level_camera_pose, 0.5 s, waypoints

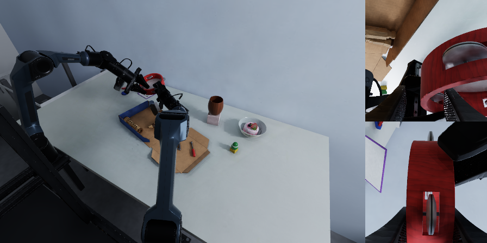R -132 501 801, -55 -4 83, -20 -96 -18, 34. L -188 495 785, 72 70 -1, 24 -23 94, 35. Camera 657, 0 67 74, 100 0 0
R467625450445496583480404482034 L453624446572570499524477594035

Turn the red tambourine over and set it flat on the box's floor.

R467625450445496584479404482022 L456625446572569499524476594036
